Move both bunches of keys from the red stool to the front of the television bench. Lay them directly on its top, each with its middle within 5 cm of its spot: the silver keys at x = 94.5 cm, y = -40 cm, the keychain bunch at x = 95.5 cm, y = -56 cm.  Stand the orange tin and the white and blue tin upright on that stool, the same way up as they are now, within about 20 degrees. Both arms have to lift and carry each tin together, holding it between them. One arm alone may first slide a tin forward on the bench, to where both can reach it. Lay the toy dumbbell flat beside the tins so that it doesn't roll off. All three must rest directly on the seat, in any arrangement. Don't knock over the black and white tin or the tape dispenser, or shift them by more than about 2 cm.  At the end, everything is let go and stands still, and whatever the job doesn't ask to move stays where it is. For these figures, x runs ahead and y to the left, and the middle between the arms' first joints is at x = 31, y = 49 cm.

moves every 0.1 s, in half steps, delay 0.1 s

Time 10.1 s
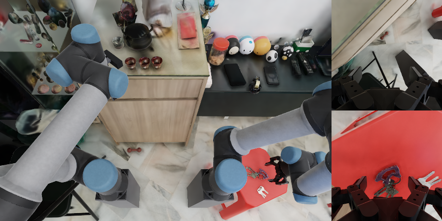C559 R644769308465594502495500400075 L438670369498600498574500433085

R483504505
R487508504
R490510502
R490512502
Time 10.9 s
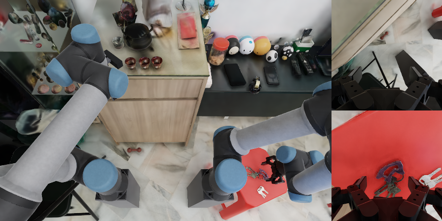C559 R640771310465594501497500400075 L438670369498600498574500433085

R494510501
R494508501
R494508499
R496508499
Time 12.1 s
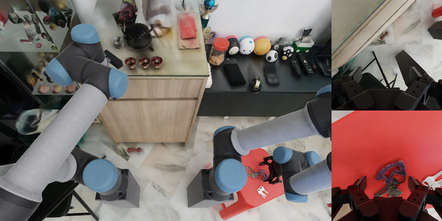C559 R639774310465594501497500400075 L438670369498600498574500433085

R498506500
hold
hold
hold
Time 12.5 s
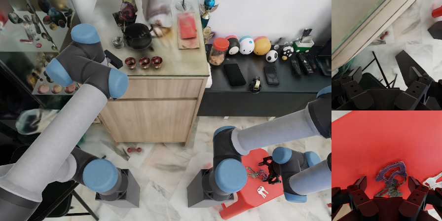C559 R639775310465594501497500400075 L438670369498600498574500433085

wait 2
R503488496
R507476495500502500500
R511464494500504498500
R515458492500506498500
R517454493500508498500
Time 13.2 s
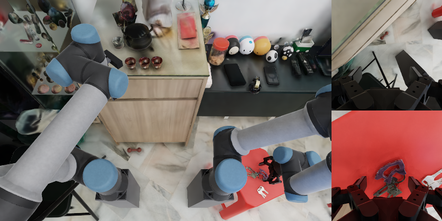C559 R639773309465594501496499400075 L438670369498600498574500433085

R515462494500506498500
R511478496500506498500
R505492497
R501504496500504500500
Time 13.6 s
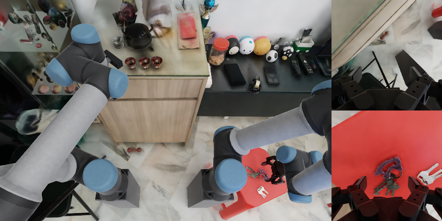C559 R640769309465594501494499400075 L438670369498600498574500433085

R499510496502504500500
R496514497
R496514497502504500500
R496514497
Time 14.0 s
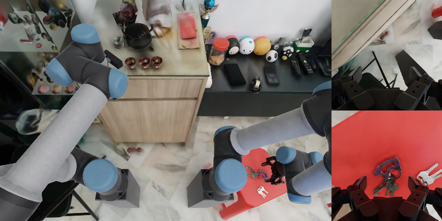C559 R640770308465594502493500400075 L438670369498600498574500433085

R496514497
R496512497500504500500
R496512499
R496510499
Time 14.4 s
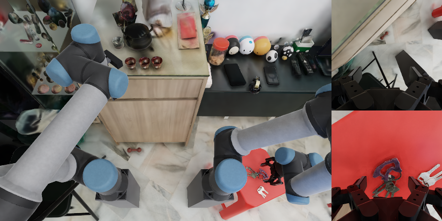C559 R639772308465594502492500400075 L438670369498600498574500433085

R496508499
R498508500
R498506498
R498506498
